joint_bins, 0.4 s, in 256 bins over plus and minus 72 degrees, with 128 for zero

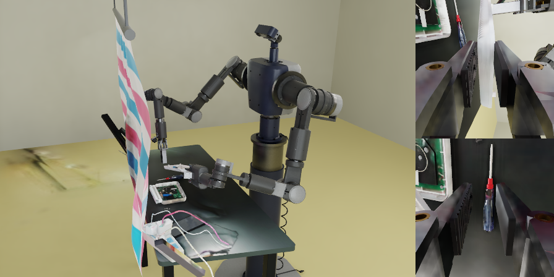R joints -46 91 74 -78 31 113 27, 536 -96 102, 1 32 -95, 1 -95 -32, 21. L joints -105 -78 100 -98 -86 81 -15, 484 146 137, 5 -96 -26, -13 -27 96, 14. Camera 943 1678 878, -32 -88 -34, -94 34 0

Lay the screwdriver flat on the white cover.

128 128 128 128 128 128 128 90 128 128 128 128 128 128 128 0
